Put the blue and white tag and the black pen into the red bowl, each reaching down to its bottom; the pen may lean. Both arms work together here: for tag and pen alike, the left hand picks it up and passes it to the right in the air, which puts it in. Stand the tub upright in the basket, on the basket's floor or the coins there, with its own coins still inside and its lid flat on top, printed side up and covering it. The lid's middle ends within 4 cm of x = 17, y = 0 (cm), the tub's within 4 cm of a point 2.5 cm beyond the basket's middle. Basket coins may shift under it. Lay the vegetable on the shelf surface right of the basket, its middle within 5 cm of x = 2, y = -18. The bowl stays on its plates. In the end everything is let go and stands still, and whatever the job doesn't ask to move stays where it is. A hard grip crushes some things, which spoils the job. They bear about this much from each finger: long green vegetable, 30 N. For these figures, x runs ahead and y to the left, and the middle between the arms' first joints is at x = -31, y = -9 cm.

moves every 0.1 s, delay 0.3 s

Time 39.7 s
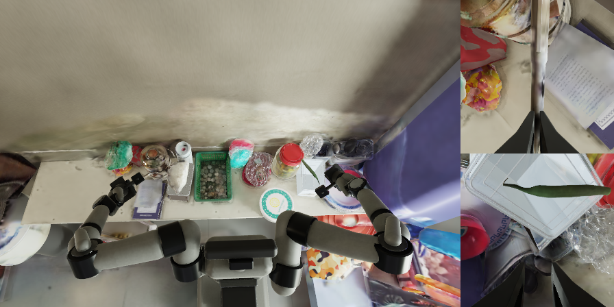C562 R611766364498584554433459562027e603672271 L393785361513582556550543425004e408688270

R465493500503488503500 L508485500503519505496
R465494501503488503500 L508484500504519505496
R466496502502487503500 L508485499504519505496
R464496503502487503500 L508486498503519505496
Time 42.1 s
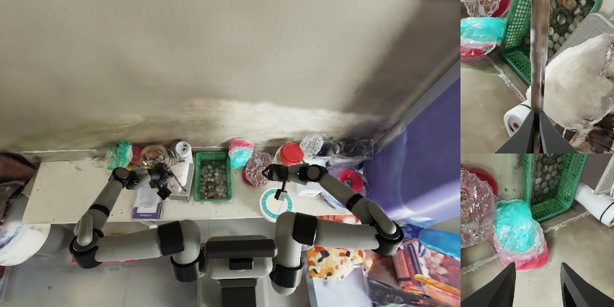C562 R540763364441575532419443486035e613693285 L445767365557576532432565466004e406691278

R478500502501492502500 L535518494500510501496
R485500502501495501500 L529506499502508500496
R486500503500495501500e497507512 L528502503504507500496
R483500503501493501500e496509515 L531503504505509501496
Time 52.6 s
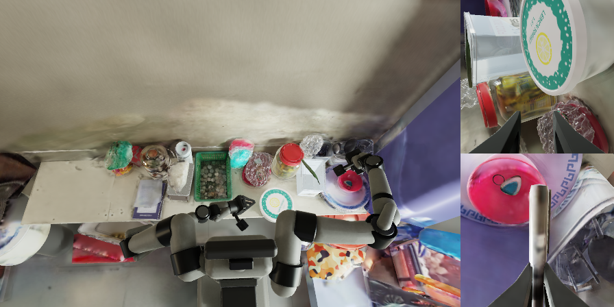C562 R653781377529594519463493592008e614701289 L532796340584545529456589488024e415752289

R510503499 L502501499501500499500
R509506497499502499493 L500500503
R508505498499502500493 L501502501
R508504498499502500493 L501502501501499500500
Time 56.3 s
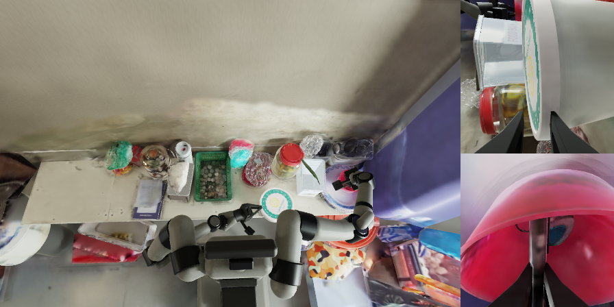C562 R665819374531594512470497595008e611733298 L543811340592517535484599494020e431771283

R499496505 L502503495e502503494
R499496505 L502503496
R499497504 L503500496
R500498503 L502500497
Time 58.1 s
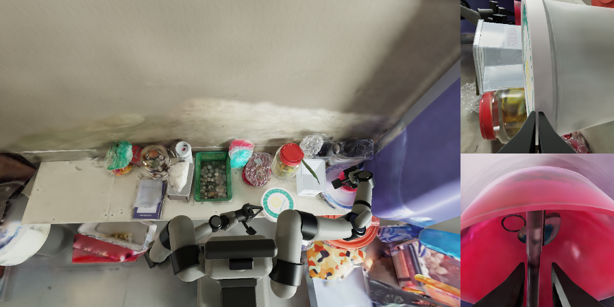C562 R664818376530594515469495595021e610734300 L544812339593517534483598495002e432773282

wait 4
R494478495 L489481503499500504498
R487455491 L479462506498499507498
R493441480 L471452516500499505498
R503442470499500497500 L470457523
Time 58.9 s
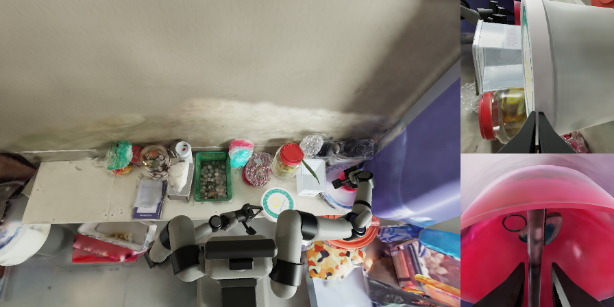C562 R662817376528595515471494596021e611728297 L543811339592519533482598492002e429770282

R499462466499499497500 L472467524e478476506
R489481467 L476469521e482479505
R481489470 L481471516
R489492482 L489481508
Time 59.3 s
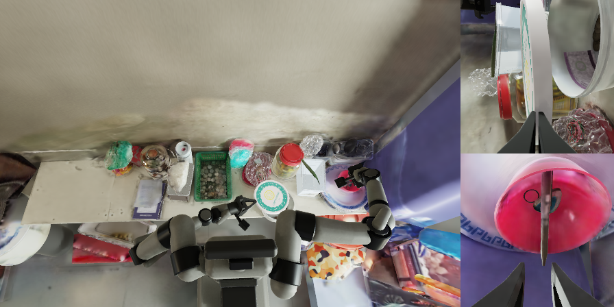C562 R660796366530594514471495595021e615706289 L531795346591524534478597491002e419760284

R491491486 L487481512502499501498
R485497481 L484477512
R477503470 L479471518
R485500482e492481499 L486479512
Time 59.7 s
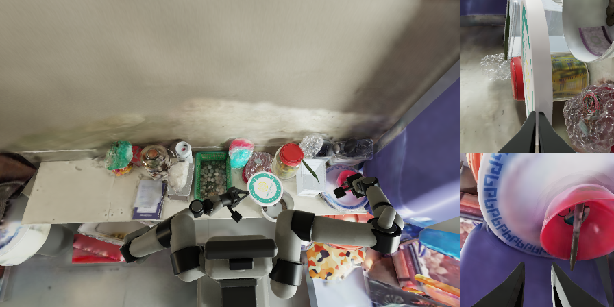C562 R655795356531594514470496595021e613692285 L526787350591523534479597491002e414753286

R486497485e491481500 L487481509501499500498
R484499479 L482478511500498500498e489470506
R475508465 L476472516e487462507
R482503480 L484479512502499501498
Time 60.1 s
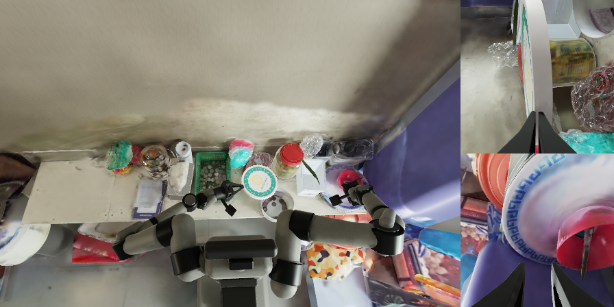C562 R648794349531594516469494595021e610685283 L519780356590524536478597490002e410744288

R483499487500497501500 L484483509500498501498
R479499485500496502500 L480481510499497500498
R468503478500496504500 L473476516501497501498
R479502486500497502500 L483483510
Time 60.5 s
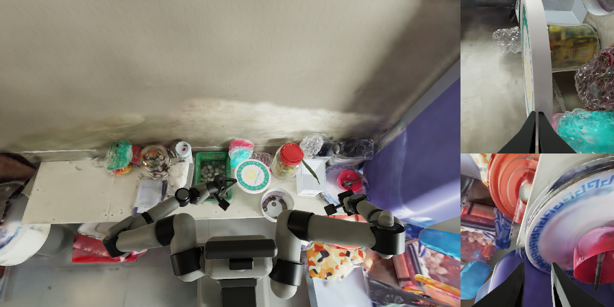C562 R641797337530595513470496595021e607679281 L511773360589526538477597488002e406734289

R479500493500495503500 L482485508500497502498
R472500494500493505500 L476485509499496502498
R461503490499492507500 L469482513500495503498
R472503492499495506500 L481486510501497502498
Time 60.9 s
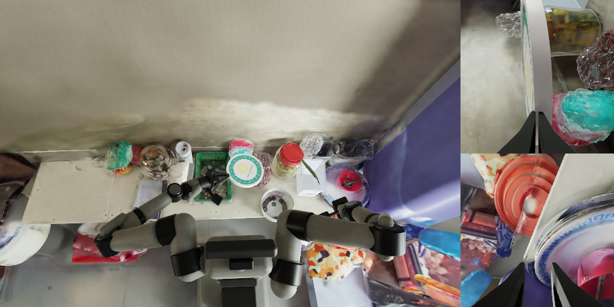C562 R633799329525596512467497594021e605676280 L503768364587527541476596487002e404726288

R473502498499494506500 L480490508500497503498
R467502499498491508500 L474489509499495503498
R456504499497489510500 L465487513499493504498
R471502500498493507500 L477490509500496503498
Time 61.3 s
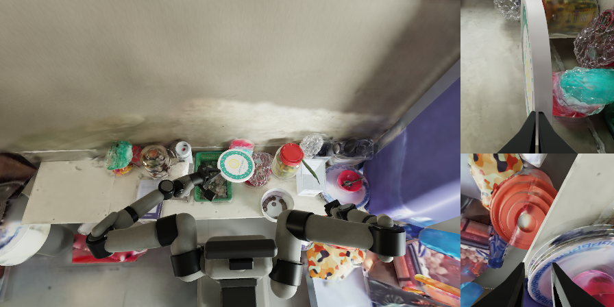C562 R622800326518598512460496592021e603674279 L493763368584531545474595483002e402714286

R473502502499493506500 L478492508499496503498
R467503503498492507500 L473492508498494503498
R456504503497490510500 L465492511499493505498
R468503503498493507500e506509495 L477494507500495503498
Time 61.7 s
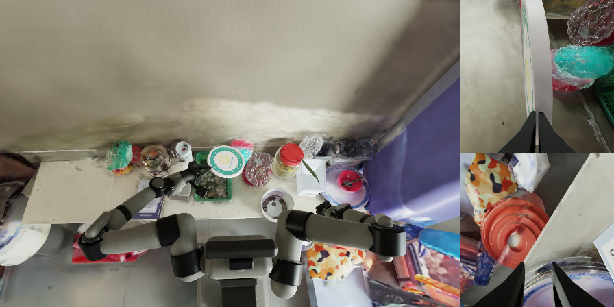C562 R610801325508599510452495588021e604675279 L482760371579536550471593478002e402705283

R471503505499495505509e507511494 L478493507499495503498
R466503509500495505509 L473492509498494503498
R460503511500494505506 L467493510498493505498
R469503508500495504500 L477495507499495504498
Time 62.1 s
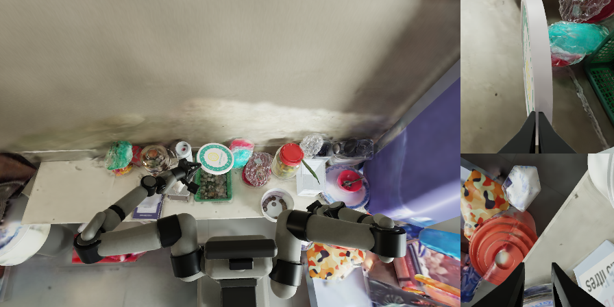C562 R598803325499600506446494584024e605677279 L471759374573540556469591473002e403699281

R477503508500497502500 L483495505499497503498
R481503508 L483496505499497503498
R478502509e507515495 L483496506499497503498
R480502506e506514494 L487496504499497502498
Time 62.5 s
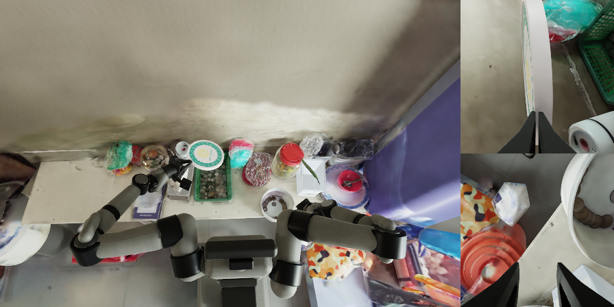C562 R587804328494600505442492581029e608681279 L461757377566545560468589469002e404694279

R485499510 L490496503500498502498
R490498511503498500500 L492497503500498502498
R489500505 L493497503
R489500505 L494497502500499501498
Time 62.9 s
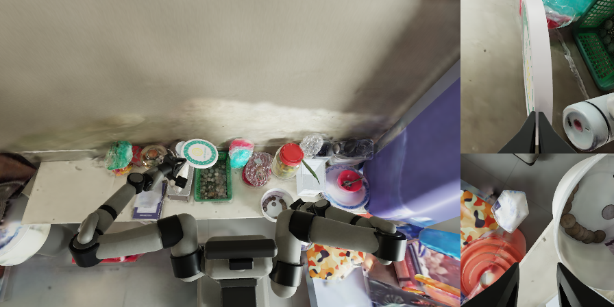C562 R581805329493600504442493581029e610685278 L455756378563547562467588466002e404692278

R489500505 L493497502500499502498
R489500505e503510496 L494496503499498502498
R491499504e502509494 L496497502
R495497508 L499497501
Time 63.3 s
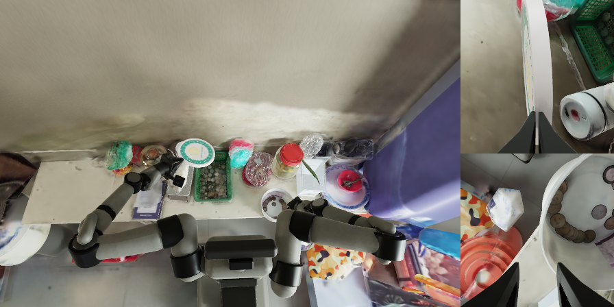C562 R578805330493600505442492581029e610687278 L452756379561549563466587465002e404691278

R499495511503498500500 L499498501
R499499503 L500498501
R499500502 L500498501
R498500501 L501498500
